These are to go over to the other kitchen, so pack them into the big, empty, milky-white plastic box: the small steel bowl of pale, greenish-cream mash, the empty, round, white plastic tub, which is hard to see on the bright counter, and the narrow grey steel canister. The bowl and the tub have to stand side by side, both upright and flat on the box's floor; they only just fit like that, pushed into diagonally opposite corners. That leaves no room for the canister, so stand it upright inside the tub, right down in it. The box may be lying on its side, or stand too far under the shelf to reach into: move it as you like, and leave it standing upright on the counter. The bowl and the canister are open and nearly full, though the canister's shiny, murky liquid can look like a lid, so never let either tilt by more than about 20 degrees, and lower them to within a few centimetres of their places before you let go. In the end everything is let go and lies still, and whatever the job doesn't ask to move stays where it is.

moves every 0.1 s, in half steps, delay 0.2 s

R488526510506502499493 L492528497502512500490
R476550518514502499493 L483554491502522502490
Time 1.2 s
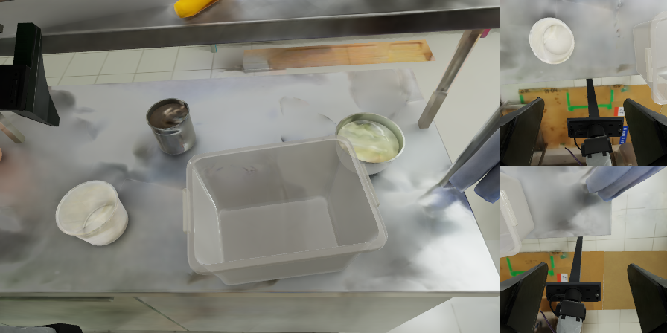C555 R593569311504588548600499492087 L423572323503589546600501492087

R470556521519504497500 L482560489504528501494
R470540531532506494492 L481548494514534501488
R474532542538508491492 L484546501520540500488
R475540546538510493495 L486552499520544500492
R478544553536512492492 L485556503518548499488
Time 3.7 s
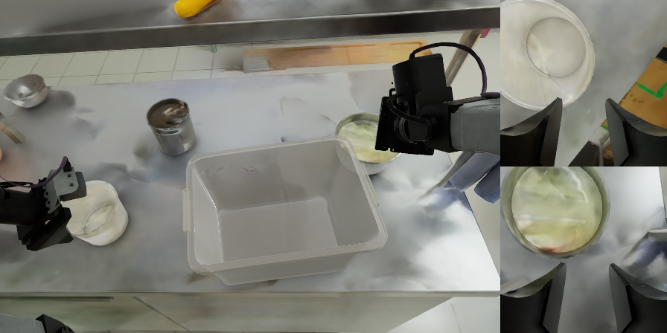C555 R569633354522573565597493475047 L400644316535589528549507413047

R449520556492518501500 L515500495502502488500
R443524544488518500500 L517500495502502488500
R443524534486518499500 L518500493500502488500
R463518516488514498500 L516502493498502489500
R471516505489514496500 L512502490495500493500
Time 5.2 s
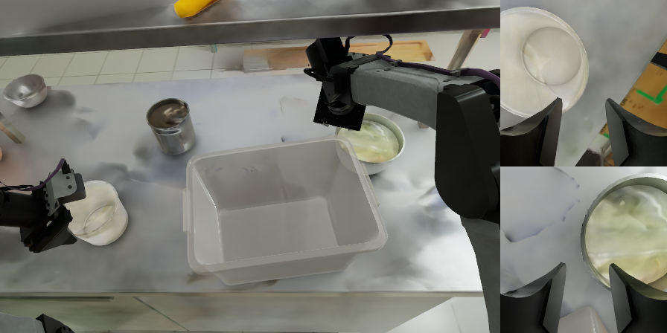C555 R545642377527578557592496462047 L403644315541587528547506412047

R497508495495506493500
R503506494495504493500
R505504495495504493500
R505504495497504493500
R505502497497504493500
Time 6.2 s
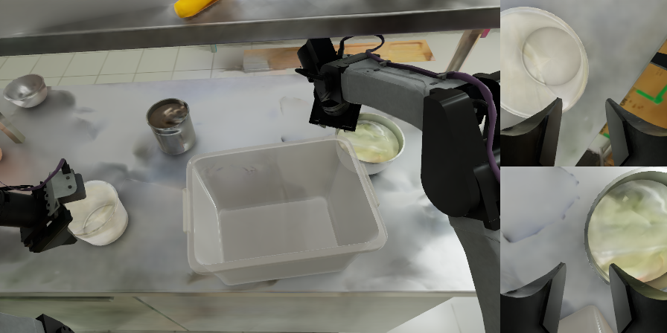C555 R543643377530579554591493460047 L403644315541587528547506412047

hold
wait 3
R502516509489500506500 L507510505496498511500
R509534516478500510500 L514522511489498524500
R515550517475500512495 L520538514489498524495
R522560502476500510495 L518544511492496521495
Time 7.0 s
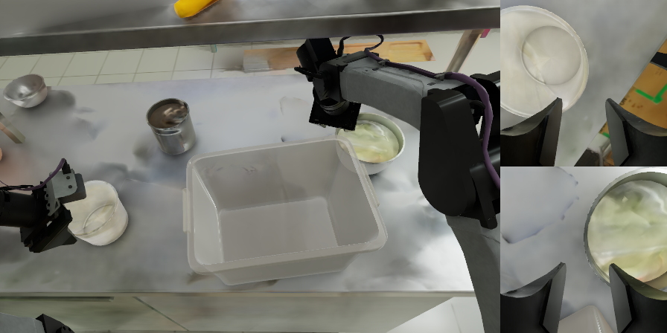C555 R543643379531579553591492459047 L403645316540588527547505412047

R526554493478500508500 L502540511497492518500
R517540495484498507500 L498538512500492512500
R508528503490496508500 L502536511500494510500
R505522505495496507500 L504532509501496506500
R507522505495496507500 L505528507501498506500
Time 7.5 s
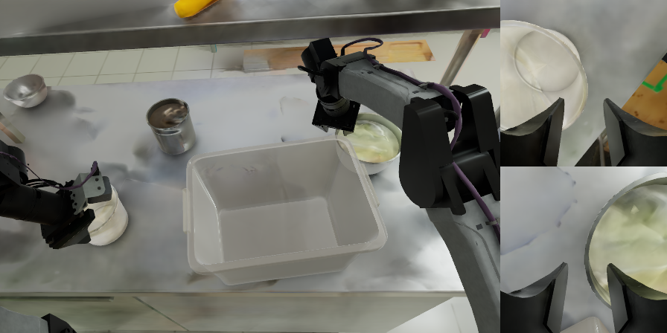C555 R545652382530584545590490458042 L406651317532592522547505412043

R509522504495496505500 L505526507
R509522508497496506492 L507524507501498504492
R508520510497496506492 L507526505501498504492
R508516512499496506495 L506522503501498504495
R506510511499496506491 L504516501501500504491
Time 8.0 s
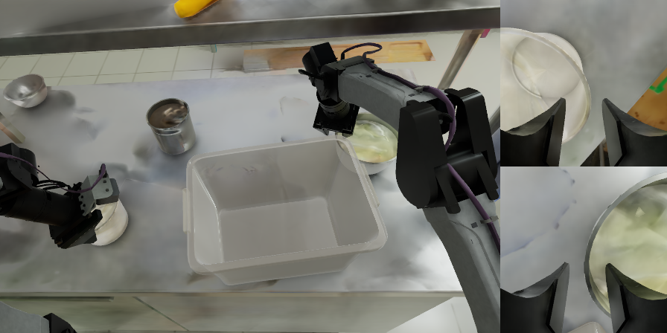C555 R546656382530585543590490458037 L407655319531592523547506412037

R505506507499496506491 L504512501501500504491
R502504509499496506495 L504510501501500504495
R503504507499496506500 L504510499
R503504507499496506500 L505510497
R506506503499496506500 L502508498
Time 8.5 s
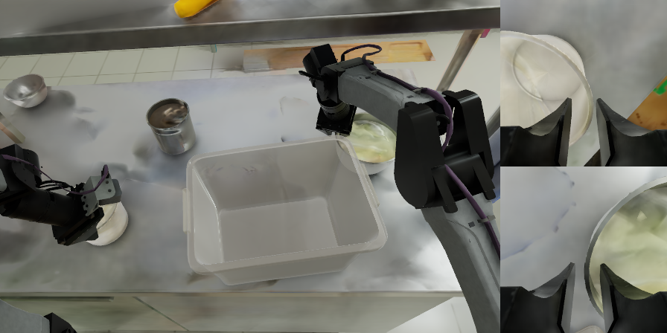C555 R546657383530585543590490458027 L407656319531592523548506412027

R504504503499498504474 L500504500500498502474
R500504502500498502474 L498502502500498502474
R496504497500498502488 L500500500500500500488
R494504497
R496504497
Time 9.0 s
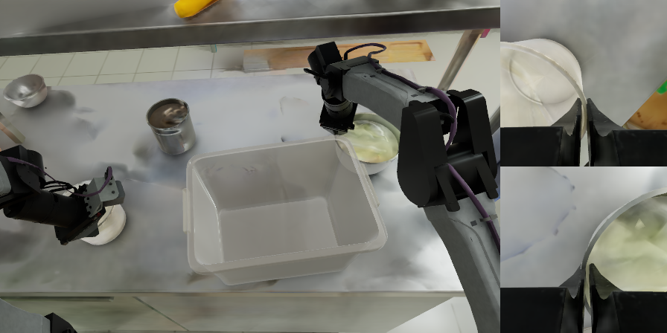C555 R547657384527586544591492460004 L408657319529593524548507412005

R496504497
R496504497
R496504497
R498502498
R498504498
R498502498
R498504498
R496504497
R496504497
R498504498
R498504498
R498504498
R496504497
R498504498
R498504498
R498502498
R496504497
R498484487 L503478496
R500464476500498500497 L505458495
R510458467500488500497 L520434489498504500497
R519452463498476500497 L530412489502506500497
R521448473500474500497 L528410505509506504497
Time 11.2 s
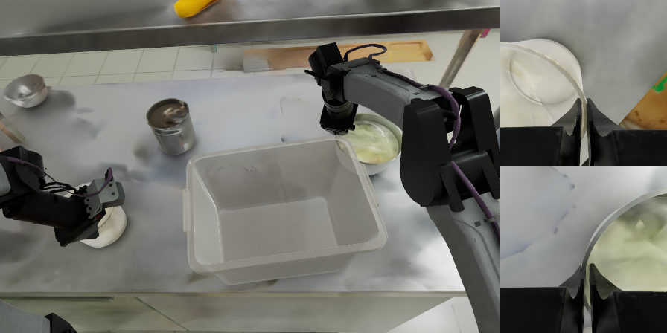C555 R548657383526586544592492461004 L409656317530593520547504412005

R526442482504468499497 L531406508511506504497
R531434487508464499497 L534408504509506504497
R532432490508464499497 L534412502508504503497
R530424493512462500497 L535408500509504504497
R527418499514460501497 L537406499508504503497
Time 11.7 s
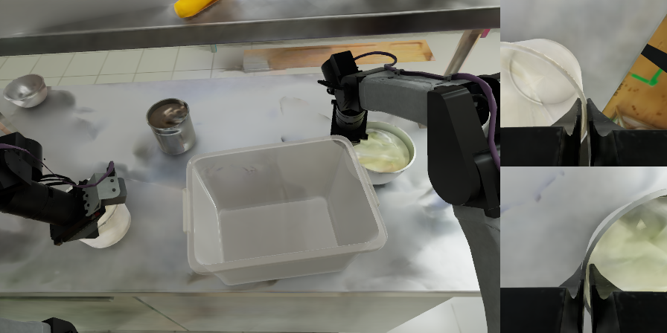C555 R551657373518589542597491478004 L417643312532593517540503409005

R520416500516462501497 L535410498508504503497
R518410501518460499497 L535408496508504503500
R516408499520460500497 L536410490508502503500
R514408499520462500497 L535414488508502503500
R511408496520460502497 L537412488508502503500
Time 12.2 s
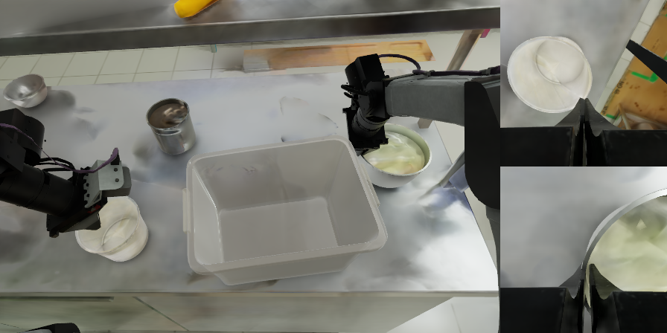C555 R556655366508590542600492498004 L424631310533593516534504406000

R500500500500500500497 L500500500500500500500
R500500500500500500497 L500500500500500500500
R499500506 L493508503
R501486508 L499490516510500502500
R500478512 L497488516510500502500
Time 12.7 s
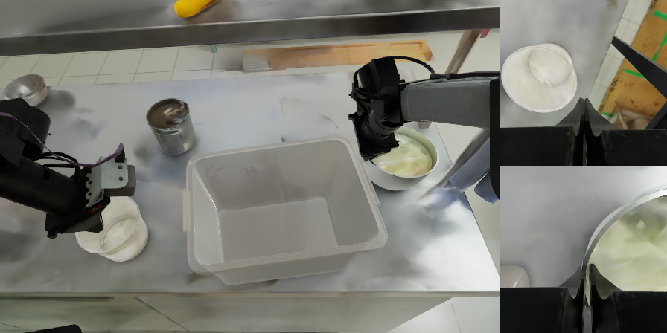C555 R558654360501591542599493512004 L430624305535593511531499405000

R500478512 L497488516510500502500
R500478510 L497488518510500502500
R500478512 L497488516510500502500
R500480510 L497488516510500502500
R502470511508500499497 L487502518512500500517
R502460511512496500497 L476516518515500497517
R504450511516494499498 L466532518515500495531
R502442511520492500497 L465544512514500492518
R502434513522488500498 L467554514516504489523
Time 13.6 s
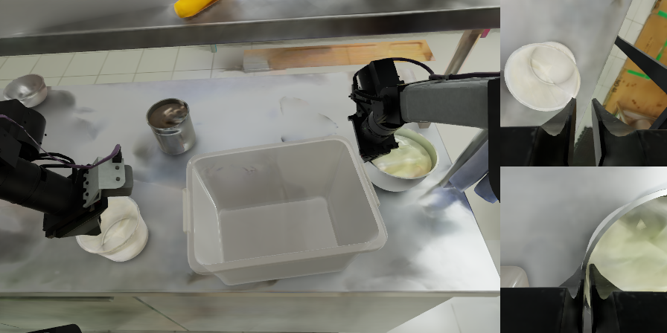C555 R558654360501591542599493512004 L428625306535593513531502405020

R501434514524488500498 L468556517516504489513
R501444514520490500497 L477548516512506490507
R502456513516492499498 L482540519514506490500
R499466514512494500498 L484536519514506490500
R500472510510496500497 L483536513510504492500
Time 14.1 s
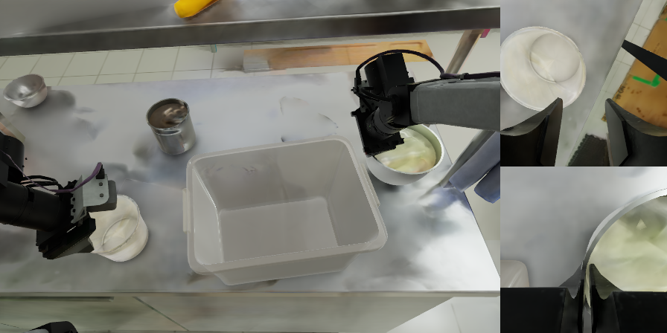C555 R558648360500588548599492515004 L420634306538591518533505406046

R500472510510496500497 L486534510508504491500
R500472510510496500497 L490530508508504491500
R500472510510496502497 L493528507508504491500
R501474508508496501497 L495526505505502493500
R501478508508498501498 L495524505505502493500
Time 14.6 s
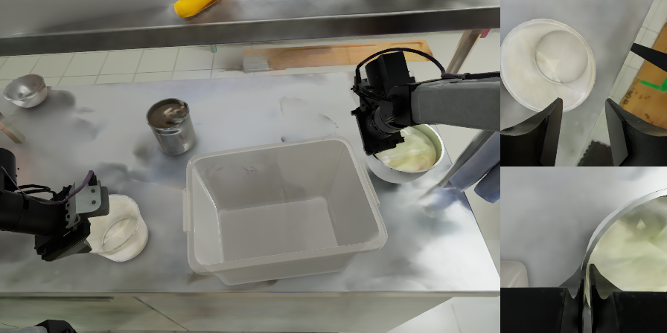C555 R558648360500587550598491516004 L417638308541589522532508406046

R501490506 L495524503505502493500
R504500501 L498522502503500492500
R502506498 L502518500503500492500
R502506498 L504514501501500494500
L506514499501500494500
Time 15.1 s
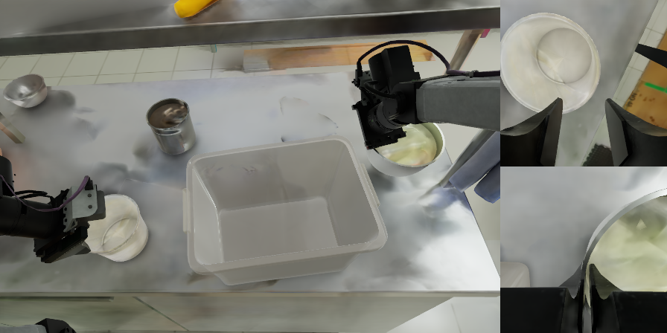C555 R558644362498584553598491517004 L415641308542588523531510406046

L506512499501500494500
L506512499501500494500
L504510499
L502506500
hold
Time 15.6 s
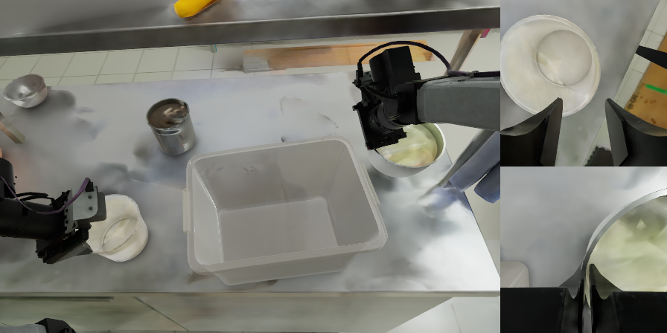C555 R558644362499585553598491517004 L415642309543587524531511406046

hold
hold
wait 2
L506516489490498510500
L510534479482498521500
L513548482482496523500
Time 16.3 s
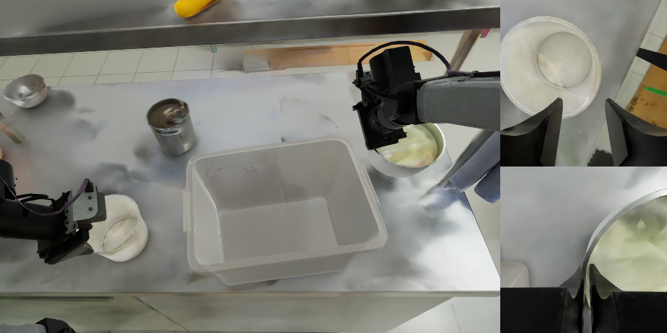C555 R558644362499585553598491517004 L415643309544586525531511406046

L506548491485494524500
L493538503492492521500
L490534508495492517493
L492528511497492514493
L494526509498494512500
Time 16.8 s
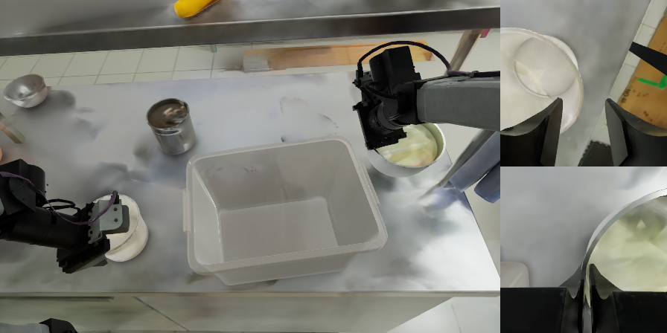C555 R558644362499585553598491517004 L420651305539591517529505405045

L496522509498494512500
L496520509498496510500
L495514507498496510500
L493514505498496510495
L495516505498496510495
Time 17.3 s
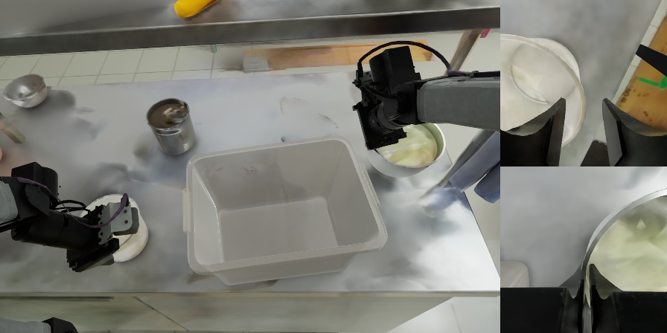C555 R558644362499585553598491517004 L421655306537591517530505405040

L495516503496496509500
L495512503496496509491
L493506503496496509491
L492502501498498510495
L492502499496498509500
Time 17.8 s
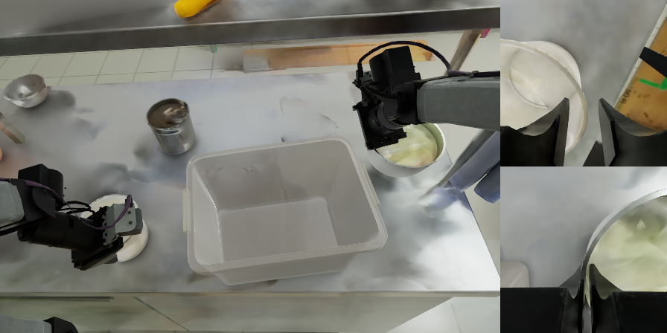C555 R558644362499585553598491517004 L422657307537591518531506405032

L492502499496498509500
L492502499496498509500
L492502501497498508474
L494500501499498506474
L496500501500498502488
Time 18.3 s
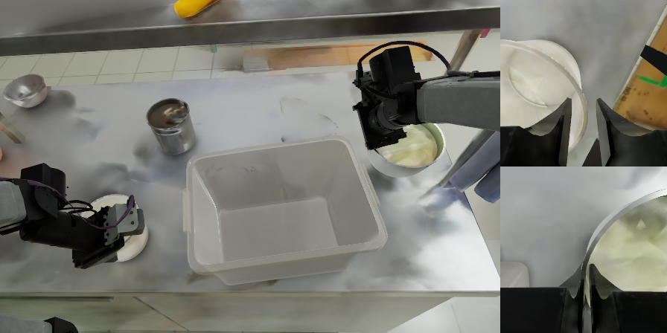C555 R558644362499585553598491517004 L421658307535592517531506405020

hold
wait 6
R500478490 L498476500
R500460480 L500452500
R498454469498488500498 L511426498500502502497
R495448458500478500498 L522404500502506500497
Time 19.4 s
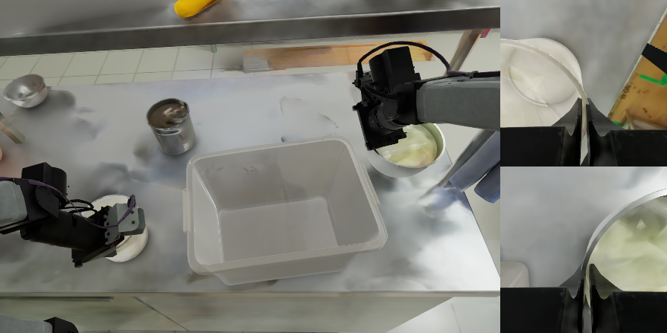C555 R558645361499585553598491517004 L421657307533593516532505405004

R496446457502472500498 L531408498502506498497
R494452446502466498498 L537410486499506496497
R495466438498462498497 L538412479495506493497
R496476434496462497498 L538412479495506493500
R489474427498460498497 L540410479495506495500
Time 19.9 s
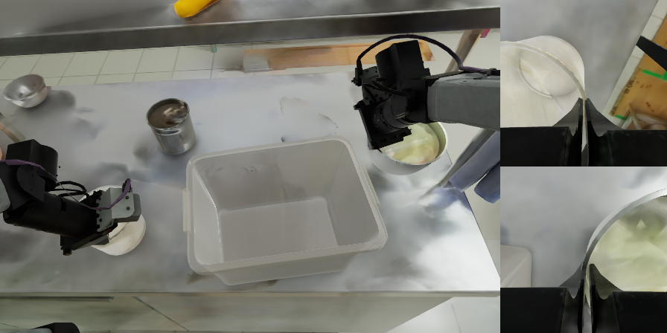C555 R557639357492585553596491528004 L423643308531593518529509405001

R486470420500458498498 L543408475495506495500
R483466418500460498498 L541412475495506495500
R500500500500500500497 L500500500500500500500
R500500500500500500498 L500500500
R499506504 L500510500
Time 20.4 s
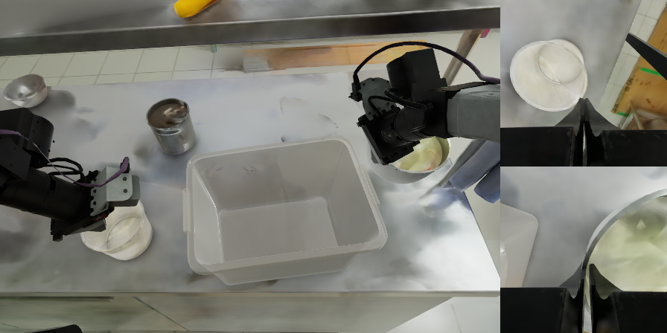C555 R556636347483585549589491545004 L429627308532593517525509404000

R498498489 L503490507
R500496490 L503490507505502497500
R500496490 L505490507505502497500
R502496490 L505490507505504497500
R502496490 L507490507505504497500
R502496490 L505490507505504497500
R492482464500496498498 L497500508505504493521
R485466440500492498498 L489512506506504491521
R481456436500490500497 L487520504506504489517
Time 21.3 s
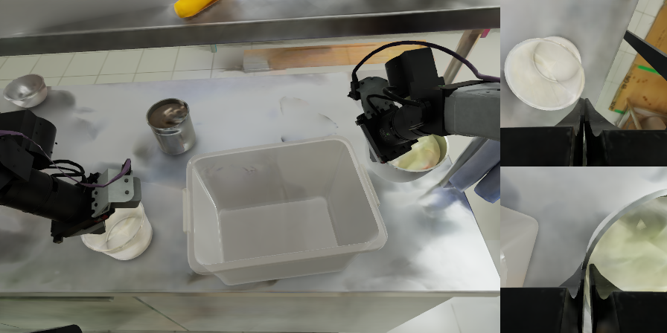C555 R556637348483586549589492545004 L428629307531594515526507404002

R477440439502490500498 L487530502504508487522
R479438437500490500498 L488540500503510484521
R484450432496492497498 L490542498503510484513
R486448430494494497497 L480554498506510481505
R490446433492498497498 L472566499507512475500
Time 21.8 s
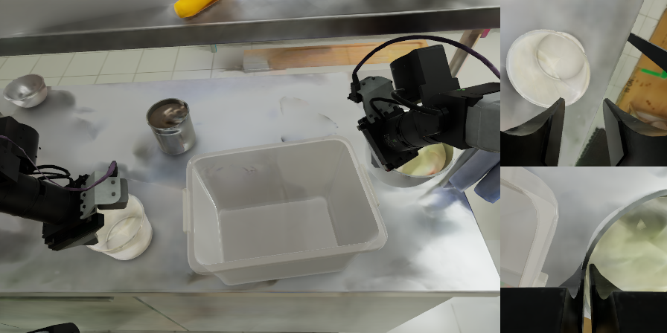C555 R552628338480584550586491550004 L423632308534592517527508404042

R493446436492500497498 L466574498507512473500
R497438438492504497498 L486552499508514479500
R498426443494508497498 L506526503511514486500
R500422453496510497498 L516508503512512490500
R489414457498514498498 L516508499506508491500
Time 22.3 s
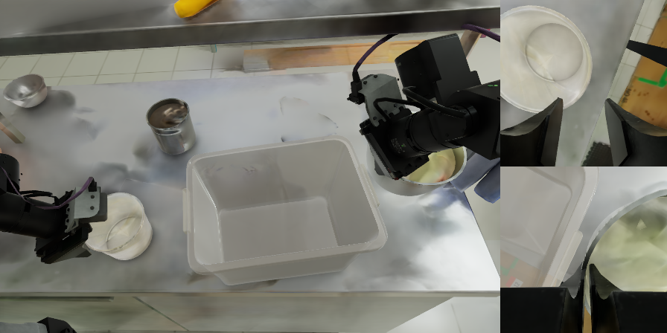C555 R549617326478585548585492552004 L416642307543589516526505403046

R482414456498516498498 L515510495504504491500
R482428456498516498498 L516510493502502490500
R467440459498520498498 L514508492501500492500
R455448465497522495497 L509506496
R452456473497522495498 L502504498
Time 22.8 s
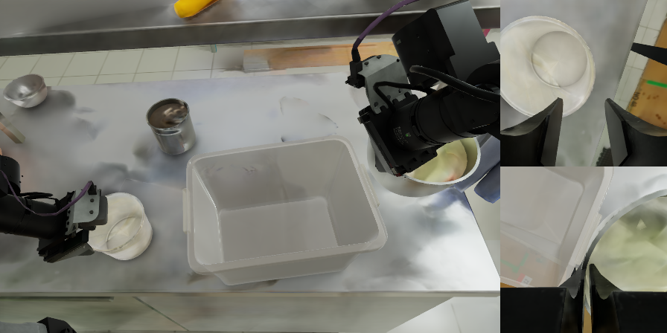C555 R544604319480585549587493548004 L417642308546587518522508403046

R444468484499524496498 L500502500
R443490492495528495498
R444502494493526493498
R439504499495528493497
R436500503497528493497
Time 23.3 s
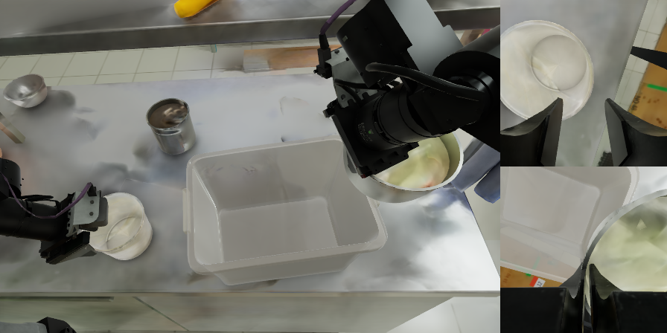C555 R530596315483585550591494542004 L418643308548586519522509403046

R440500503499526494497
R438504505499526494498
R442508504499526492498
R446510504499524492498
R469510502499520492498
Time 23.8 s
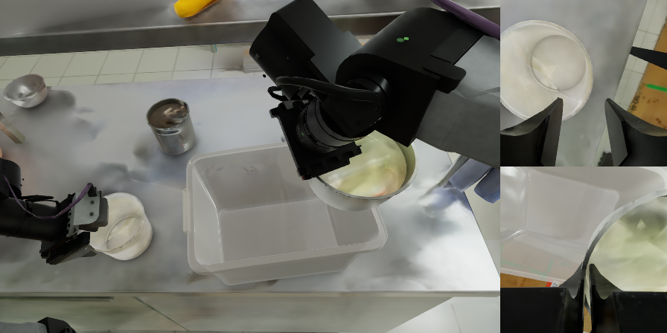C555 R514596315487586550595495532004 L418643308548586518522509403046

R481510503498518489497
R485506503498516489497
R481506505500514490498
R482512501500510488497
R490514498498510487497
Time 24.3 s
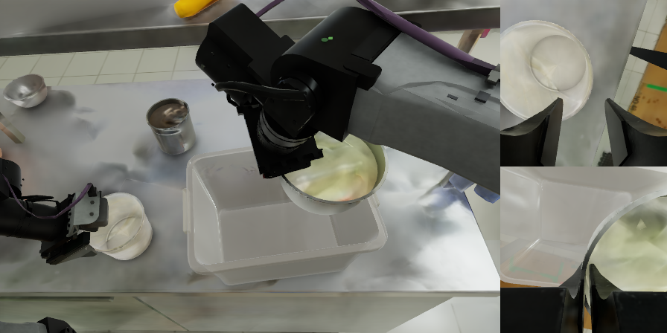C555 R504597316490586551597497524004 L418643308548586518522509403046

R494512501498510487498
R496510501498508487498
R496510501500508488498
R496512501500508488498
R500512500498506487498
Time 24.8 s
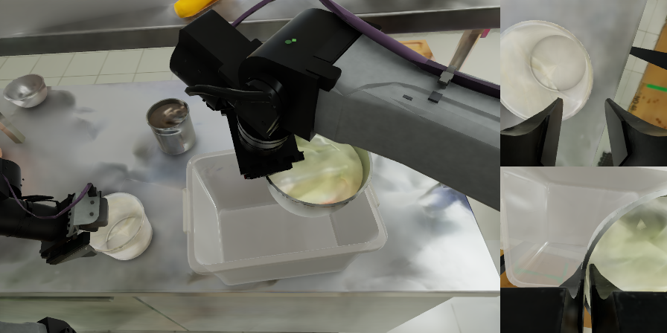C555 R499597316492586551598497521004 L418643308548586518522509403046

R504512501498506487498
R510510500498504487498
R513510498500504488498
R512510500501504486498
R512510500500504488497
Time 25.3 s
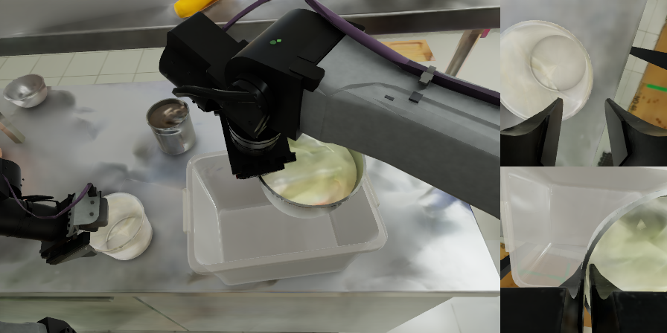C555 R497597316493586550598497519004 L418643308548586518522509403046

R510510500500502490498
R508508499499502492498
R506504499
hold
hold
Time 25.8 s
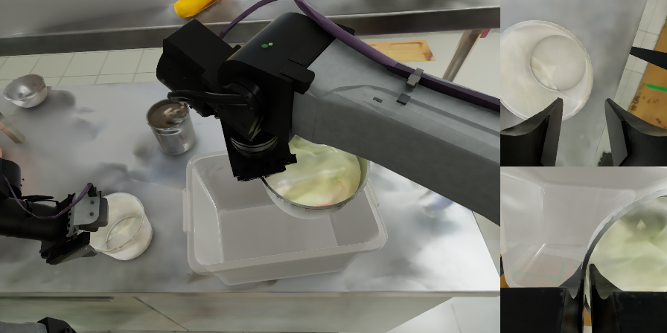C555 R498598316497586551598492518004 L418643308548586518522509403046

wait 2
R497528504
R499558506
R501582506
R499590508499498504497
R491578517504498509497
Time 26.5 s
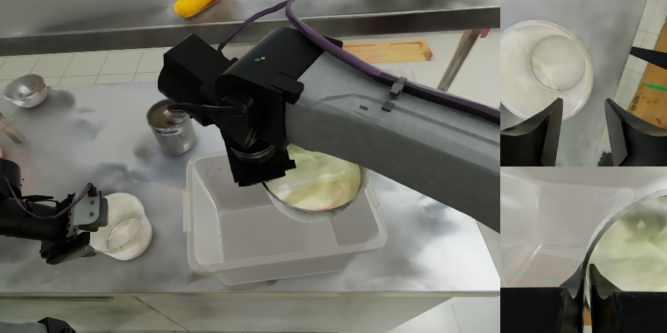C555 R499604316501587549598489518004 L418643308548586518522509403046

R488572520506498513497
R489572518506498513497
R490576519504498513497
R492574519504498511497
R496580513502496511497
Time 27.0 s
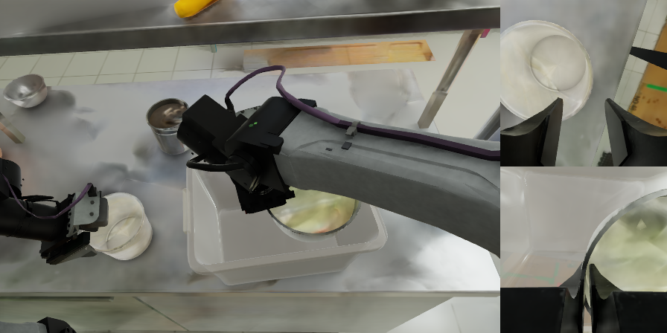C555 R500622315502588548598488518004 L418643308548586518522509403046

R497590508501496508497
R499576504499496506497
R500580502499496506497
R500576502501496508497
R502570500499496506497
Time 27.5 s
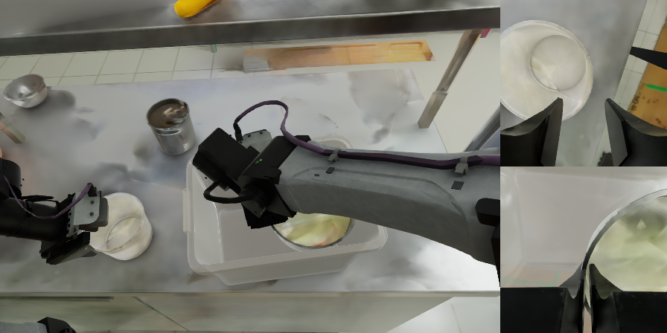C555 R500636316501587549598489517004 L418643308548586518522508403046

R505566497499496506497
R505558497499496506497
R507548495499496506497
R507544495497496504497
R507542495497496504497
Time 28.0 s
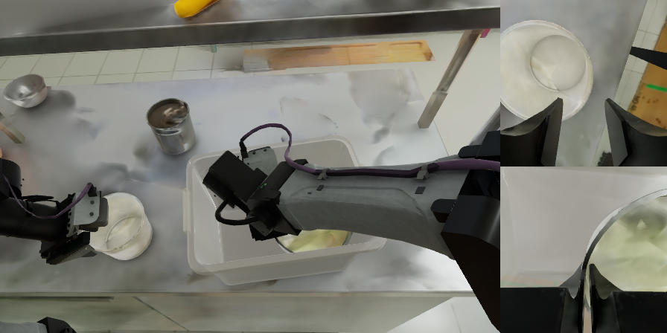C555 R501646315500586550598490517004 L418643308548586518522508403046

R509540494
R512538492
R512536492
R509536494
R507536495
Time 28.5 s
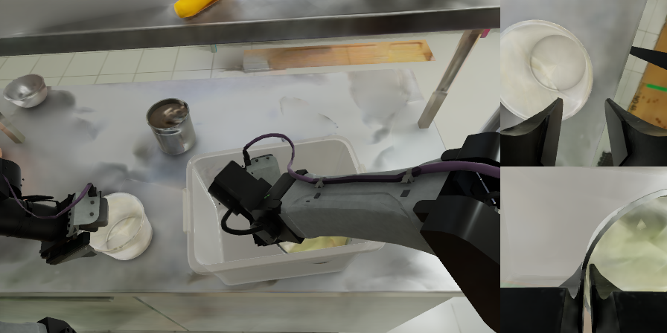C555 R502651315499586551598491517004 L418643307548586518522508403046

R507532493
R509526494
R509522494
R509520494
R512520492496496501497
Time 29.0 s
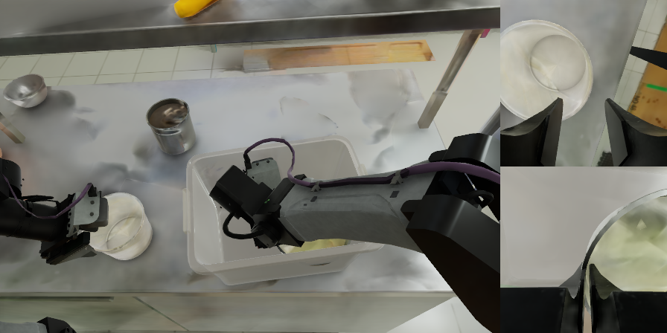C555 R502653315499586551598491517004 L418643307548586518522508403046

R512520492496496501497
R509516494496496501497
R503508496
R501504496
R501502496
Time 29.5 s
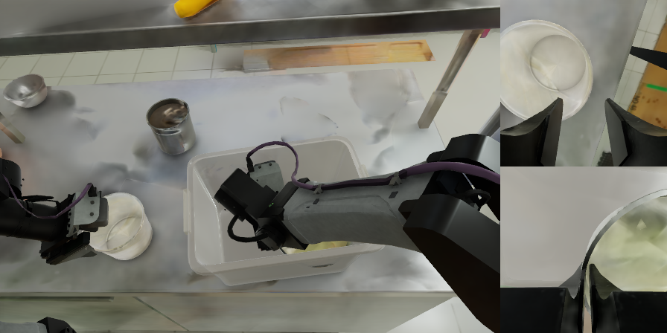C555 R503655314498586551598492518004 L418643307548586518522508403046

hold
hold
R500500498500500500531 L501522496494500513500
R498500500500500500531 L499542494489498524500
R496498501500500500523 L504558499491498527500
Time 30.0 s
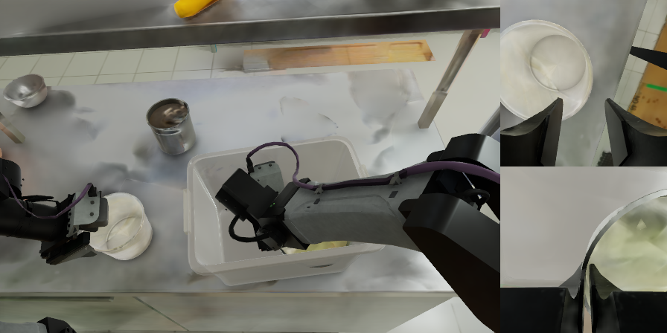C555 R503656314497587550598492519007 L418643307547586518522508403046

R496498501 L498556510495494526500
R496498501 L492544521502494521500
R496498501 L491536525505494515493
R496498501 L495528528508496510493
R496498501 L500524524509496506500
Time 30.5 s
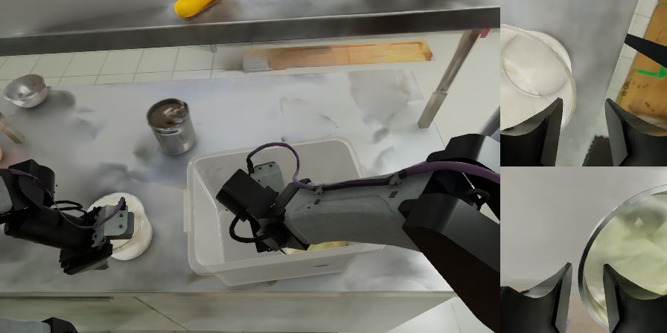C555 R503656314497587550598492520033 L420653304538592510521502402045

R496498501 L500520522507498505500
R496498501 L500518522508500503500
R496498501 L500514520508500503500
R496498501 L501514518508500503495
R496498501 L503514517508500503495
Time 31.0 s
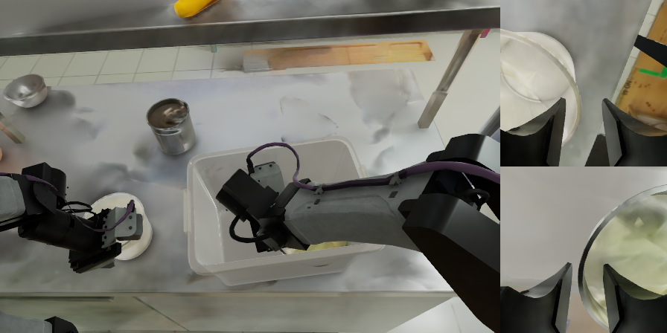C555 R503656314497587550598492520033 L421658305535593511523503403040

R496498501 L503512517506502503500
R495498503 L501508516506502503491
L499504516506500503491
L497500514506500503495
L498500512506500503500
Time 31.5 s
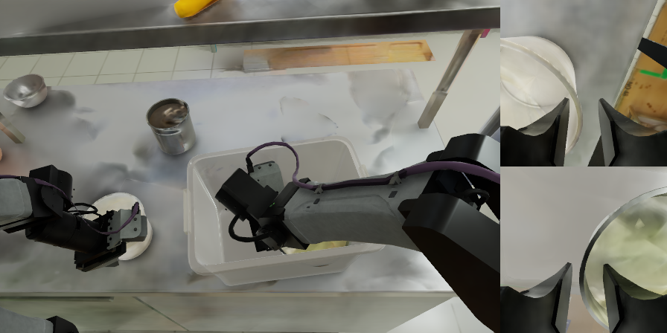C555 R503656314497587550598492520033 L422660306535593511523503403032

L498500512506502503500
L498500512506502503500
L498500510506502501474
L499500506504502501474
L499500504502500500488
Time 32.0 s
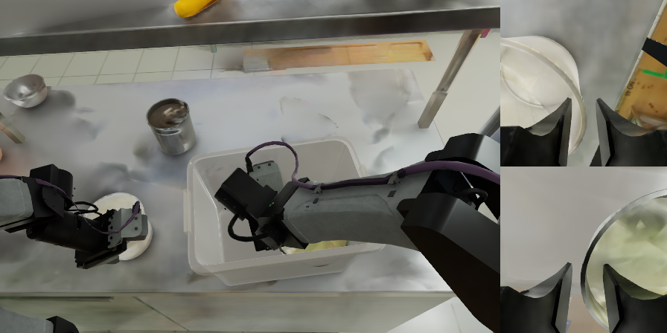C555 R502656314497586550598492520033 L421660307534593513523505403019

hold
hold
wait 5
R502482500 L500492500
R502466498 L502484500
R502438500 L502476500
